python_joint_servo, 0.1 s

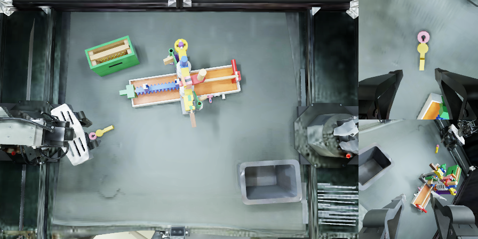R joints 7 -63 31 -5 77 132, -7 -294 336, -1 68 -73, 57 61 56, 40. L joints -3 -23 51 0 58 150, -3 246 86, -1 -6 -100, 89 45 -3, 47. Camera -5 -7 717, 7 1 -100, 1 -100 0
right.servo_j([0.130, -1.101, 0.547, -0.092, 1.351, 2.311])
right.gripper.move(0.040)
left.servo_j([-0.046, -0.398, 0.882, 0.001, 1.010, 2.622])
left.gripper.move(0.047)

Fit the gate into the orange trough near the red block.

right.gripper.move(0.041)
left.servo_j([-0.045, -0.359, 0.906, 0.005, 1.001, 2.637])
